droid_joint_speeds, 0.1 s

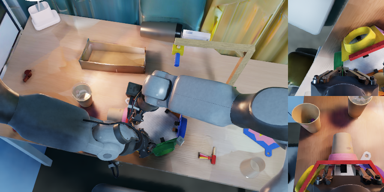R joints 28 80 -97 75 72 -32 -24, 480 99 69, 1 30 -95, 100 -1 1, 44. L joints -30 -57 104 -112 88 -18 20, 380 -4 99, 23 -42 -88, 87 49 0, 4. Camera 120 -13 1089, 40 7 -91, 18 -98 0

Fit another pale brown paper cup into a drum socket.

[0.25, -0.20, -0.17, 0.30, 0.05, 0.12, -0.01, 0.51, 0.00, 0.00, 0.00, 0.00, 0.00, 0.00, 0.00, 1.00]
